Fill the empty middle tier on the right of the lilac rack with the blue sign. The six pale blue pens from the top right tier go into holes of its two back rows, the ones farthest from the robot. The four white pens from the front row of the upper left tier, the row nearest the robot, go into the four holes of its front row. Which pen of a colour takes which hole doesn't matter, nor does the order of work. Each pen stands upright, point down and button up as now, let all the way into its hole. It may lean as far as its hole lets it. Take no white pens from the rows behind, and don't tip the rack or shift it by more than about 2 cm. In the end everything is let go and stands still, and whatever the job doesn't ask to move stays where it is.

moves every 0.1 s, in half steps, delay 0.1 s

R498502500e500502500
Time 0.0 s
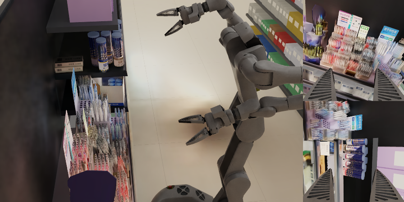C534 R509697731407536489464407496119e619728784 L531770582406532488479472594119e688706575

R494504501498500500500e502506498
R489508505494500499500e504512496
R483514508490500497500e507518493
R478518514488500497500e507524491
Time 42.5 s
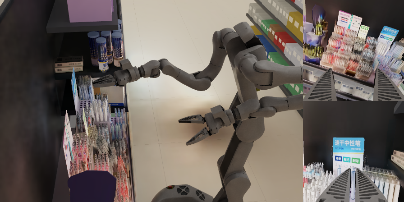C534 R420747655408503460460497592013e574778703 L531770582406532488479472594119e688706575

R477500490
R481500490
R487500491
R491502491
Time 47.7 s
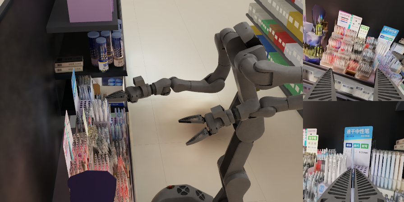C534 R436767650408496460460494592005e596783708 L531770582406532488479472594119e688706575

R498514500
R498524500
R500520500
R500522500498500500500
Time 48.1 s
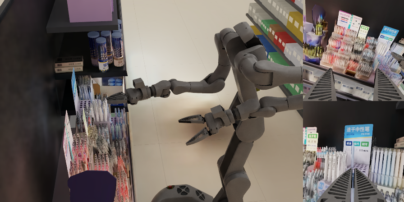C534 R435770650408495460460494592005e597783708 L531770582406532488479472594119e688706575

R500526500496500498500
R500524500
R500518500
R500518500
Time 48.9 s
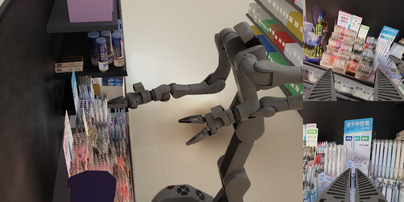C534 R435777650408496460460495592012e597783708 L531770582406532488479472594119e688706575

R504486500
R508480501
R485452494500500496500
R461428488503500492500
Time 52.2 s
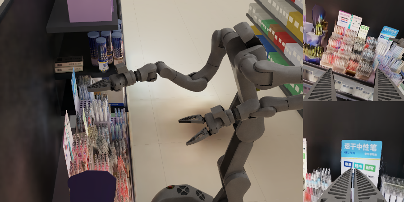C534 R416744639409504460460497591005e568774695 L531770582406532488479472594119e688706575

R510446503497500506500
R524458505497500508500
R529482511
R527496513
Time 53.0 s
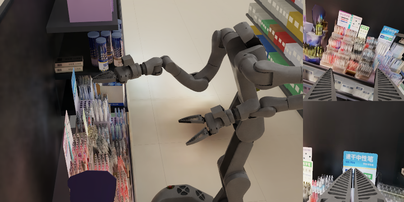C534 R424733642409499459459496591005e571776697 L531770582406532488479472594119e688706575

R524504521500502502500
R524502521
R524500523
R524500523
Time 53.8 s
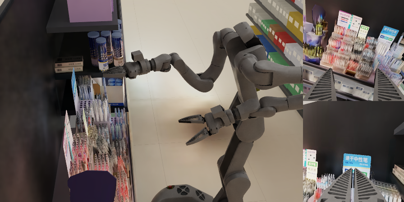C534 R436728650409496460460495591005e579779701 L531770582406532488479472594119e688706575

R528482519
R511500507
R502504502
hold
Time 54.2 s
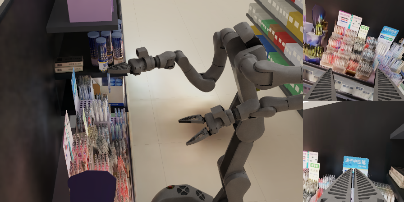C534 R441725653409495460460494592005e581780703 L531770582406532488479472594119e688706575

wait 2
R498508502e500500502
R490520499e508502505
R480542498e515504506
R472564499e525506509
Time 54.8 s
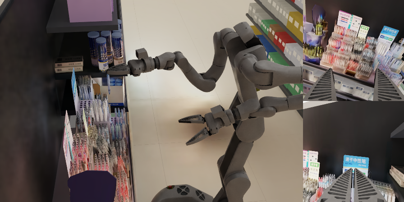C534 R440728652409495460460495591005e582781704 L531770582406532488479472594119e688706575

R472584501e531508513
R476596503e537508514
R481606504500500502500e541508514
R489608507e541508516
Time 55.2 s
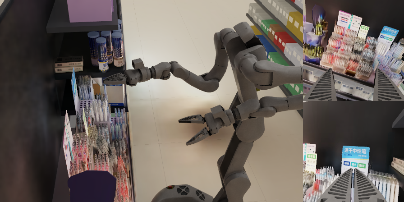C534 R435743652409494459460495591005e588782706 L531770582406532488479472594119e688706575

R499606510e537506514
R505592511e533504512
R507572511e525502509
R505546509e515502506
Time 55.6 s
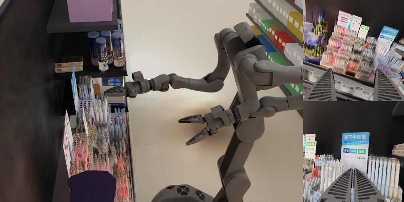C534 R434762653409493459460495591005e595783708 L531770582406532488479472594119e688706575

R502520504e508500503
R500506502
hold
hold
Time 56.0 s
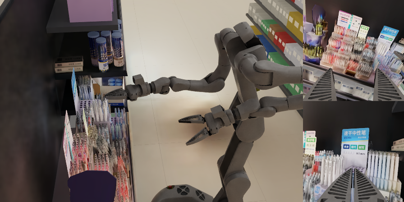C534 R435766654409494459460495591005e596783709 L531770582406532488479472594119e688706575

hold
R500508502
R502514502
R502522502
R500528500
R500522500
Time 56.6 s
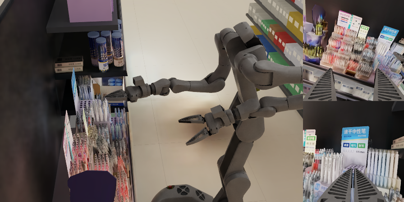C534 R435769654409493459460495591005e597783709 L531770582406532488479472594119e688706575

R500522498
R500526498498500500500
R500524498
R502520496
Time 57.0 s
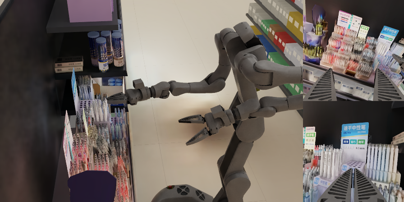C534 R435774655409493460460495592005e597783709 L531770582406532488479472594119e688706575

R502518496
R502512496498500498510
R502506496498500498510
R502500496498500500507
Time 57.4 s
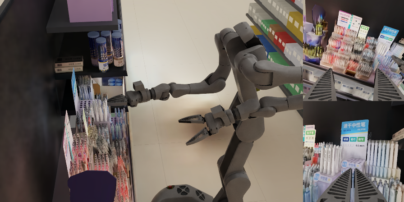C534 R435777655409494460460495592010e598783709 L531770582406532488479472594119e688706575

R502496496
R504488496
R508480497
R514468477501500494500
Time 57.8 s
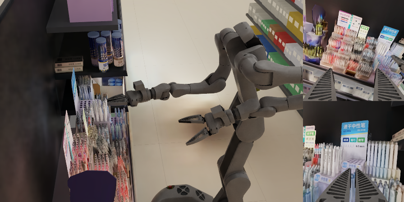C534 R435775655409493460460495592013e598783708 L531770582406532488479472594119e688706575

R521460458501500488500
R524452446499500486500
R524450446498500484500
R519452452497500492500
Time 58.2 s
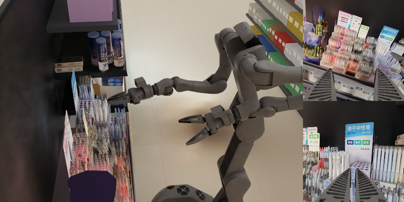C534 R439769647408502460460498592013e599783705 L531770582406532488479472594119e688706575

R516454459
R508474477
R503486492
R500494496
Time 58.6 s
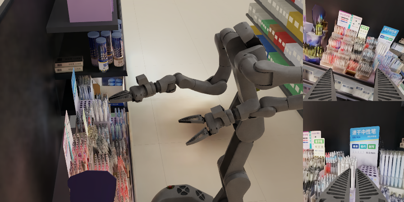C534 R442763641408503460460500592013e599782701 L531770582406532488479472594119e688706575

R500494496
R500496496
R500496496
R500496498
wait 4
R496476498
R490454495
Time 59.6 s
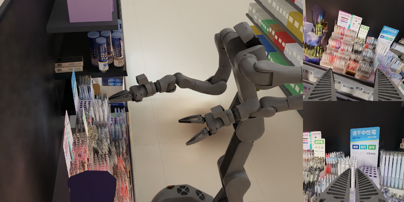C534 R442762641408503460460500592013e598782700 L531770582406532488479472594119e688706575

R483462492
R477484490
R477500490
R479502492
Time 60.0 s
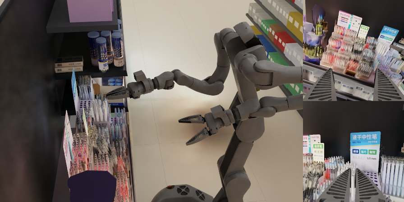C534 R439756639408503460460500592013e593781698 L531770582406532488479472594119e688706575

R485502494
R490502495
R494502497500500500493
R496500500500500500493
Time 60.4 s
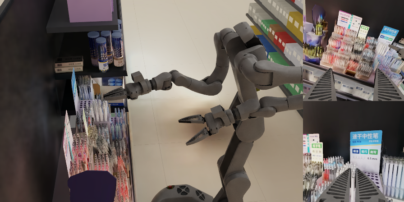C534 R436757638408503460460500592010e591781697 L531770582406532488479472594119e688706575

hold
hold
R500492500
R500480500
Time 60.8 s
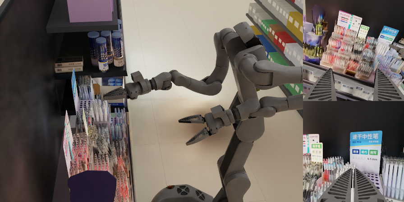C534 R436756638408503460460500592005e590781697 L531770582406532488479472594119e688706575

R500456500
R502440500
R506438497504500496500
R509444493509500493500
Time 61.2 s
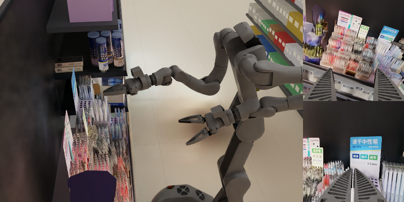C534 R436749638408505460460500592005e587780695 L531770582406532488479472594119e688706575

R525448495507500495500
R540452498504500496500
R550460501504500496500
R550460503504500496500
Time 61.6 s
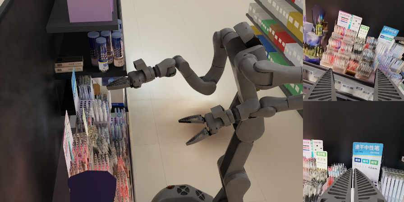C534 R442740637409510460460497592005e582778692 L531770582406532488479472594119e688706575

R528476503
R508490501
hold
hold
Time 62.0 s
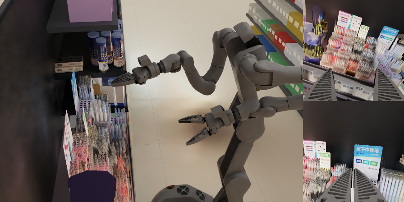C534 R447736637409512461460496592005e581777691 L531770582406532488479472594119e688706575

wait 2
R498506502e506502503
R492528503e517508510
R483560504e532514521
R480590514e545520533
R484606514e554520538
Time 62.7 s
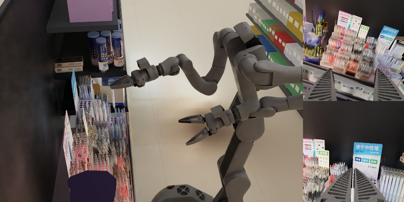C534 R445742638409511461460496592005e585779693 L531770582406532488479472594119e688706575

R492614517e556518538
R500610518e555514536
R504592519e545510529
R505560513e530506519
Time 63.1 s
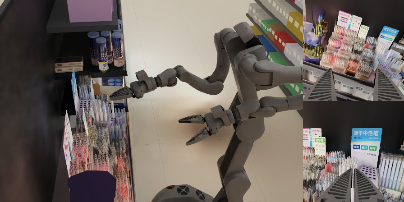C534 R443761641409511461460496592005e594782700 L531770582406532488479472594119e688706575

R503530506e513502509
R502512504
R500506504
R500504502
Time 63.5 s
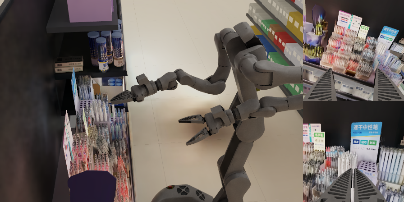C534 R444766642409512461460496592005e597782702 L531770582406532488479472594119e688706575

R500504502
R500504502
R500504502
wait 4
R500508500
R500514500502500500500
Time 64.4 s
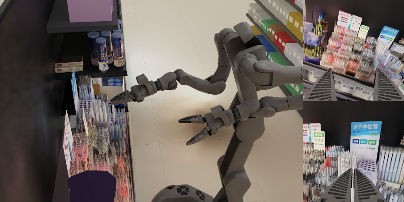C534 R444767642409512461460496592005e597782702 L531770582406532488479472594119e688706575

R500524500
R500528500
R502522500
R500522500
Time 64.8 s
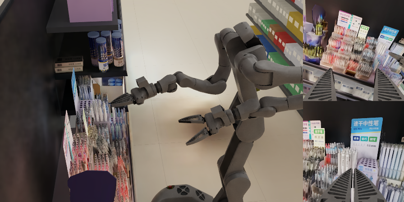C534 R444771642409512460460496591005e599782703 L531770582406532488479472594119e688706575

R500526502498500502500
R500524502
R500522502
R500518500
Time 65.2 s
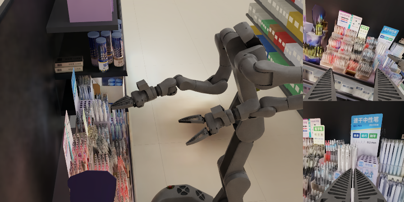C534 R444775642409511460460496591005e601783704 L531770582406532488479472594119e688706575

R500512500500500500509
R500506500500500500509
R502500500500500500507
R502498502
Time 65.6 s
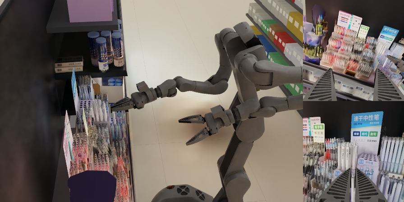C534 R444777642409511460460496591012e601783704 L531770582406532488479472594119e688706575

R504488502
R508480501
R499466488500500504500
R489456475497500508500
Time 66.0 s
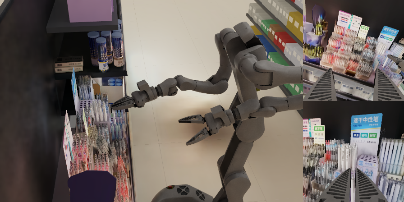C534 R445775642409511460460496591013e601783704 L531770582406532488479472594119e688706575

R483448468495500510500
R481446466495500512500
R483452470497500508500
R485458474
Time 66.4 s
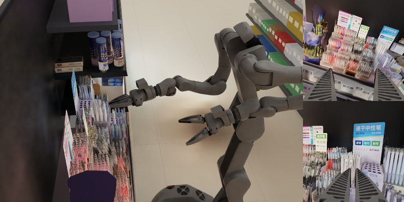C534 R442766637409505460460497591013e598782701 L531770582406532488479472594119e688706575

R492474485
R497486494
R500494496
R500494496
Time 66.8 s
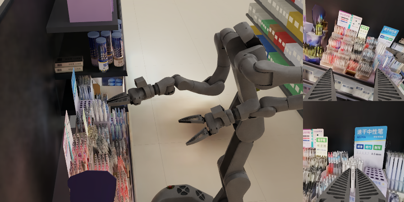C534 R440763634408504460460497591013e595782699 L531770582406532488479472594119e688706575

R500494498
R500496500
hold
hold
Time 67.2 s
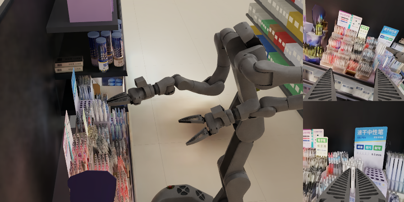C534 R440762634408504460460496592013e595781698 L531770582406532488479472594119e688706575

hold
R496476498
R490454495
R483464492
R477484490
R477500490
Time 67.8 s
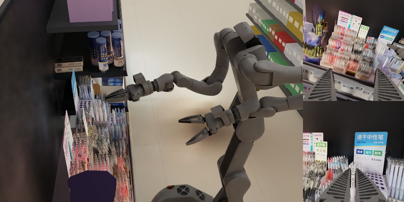C534 R438756633408504460460496592013e591781697 L531770582406532488479472594119e688706575

R479502490
R485502494
R488502497
R494502499498500500493
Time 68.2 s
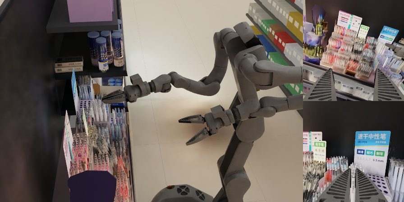C534 R435757631408504460460496591013e588780695 L531770582406532488479472594119e688706575

R496502500498500500493
R496502502
R498502504
R498490504
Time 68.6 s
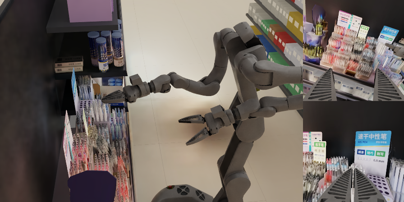C534 R434757631408503460460496591005e587780695 L531770582406532488479472594119e688706575

R498478502
R498456500498500500507
R498442498
R506440499
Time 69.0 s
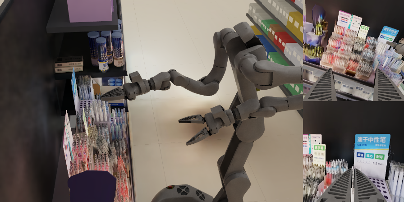C534 R434751631408504460460497592005e586779694 L531770582406532488479472594119e688706575

R516444500
R531454511
R538462524
R531482527
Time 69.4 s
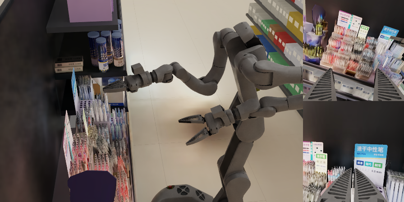C534 R438740633408503460460497592005e584778692 L531770582406532488479472594119e688706575

R519498526
R511504527
R512504523502500498500
R512504519
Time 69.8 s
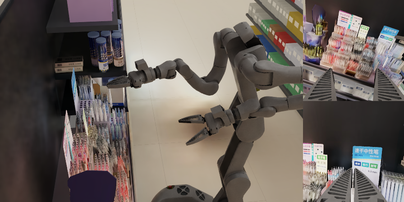C534 R442738638408503460460497592005e586779694 L531770582406532488479472594119e688706575

R508504515
R519486534
R528468557
R520476538
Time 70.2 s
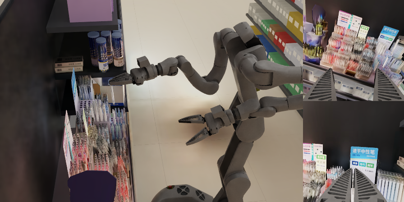C534 R445736644408504460460497592005e586780696 L531770582406532488479472594119e688706575

R507496511
R502504498
R502504500
R502504500
R502504500
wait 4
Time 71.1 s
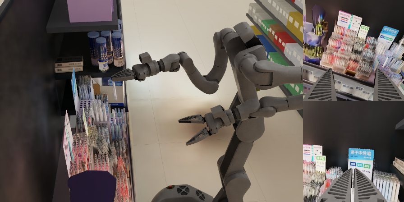C534 R446734647408504460460497592005e586780698 L531770582406532488479472594119e688706575

R496508500e504502502
R490530497e515504508
R483558494e531508513
R480586496e542510519
R484604496e550510523
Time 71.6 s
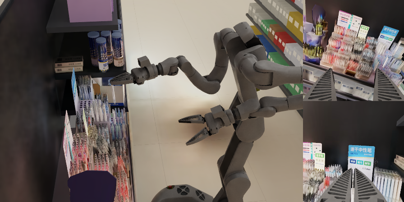C534 R444741646408503460460497592005e590781700 L531770582406532488479472594119e688706575

R492614499e552508524
R500608504e550506521
R506592505e542504517
R506560505e527502511
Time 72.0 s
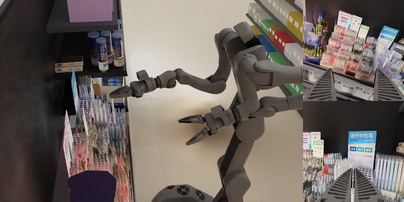C534 R443761646409503460460497591005e598783704 L531770582406532488479472594119e688706575

R504526504e512500505
R500506502
hold
hold
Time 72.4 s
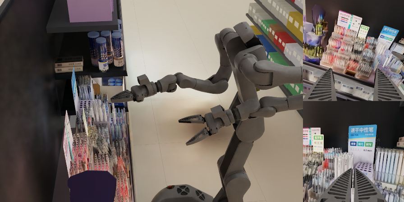C534 R444766646409504460460497591005e601783705 L531770582406532488479472594119e688706575

hold
R500506502500500502500
R500512502500500504500
R500524502
R500530502
R500524502
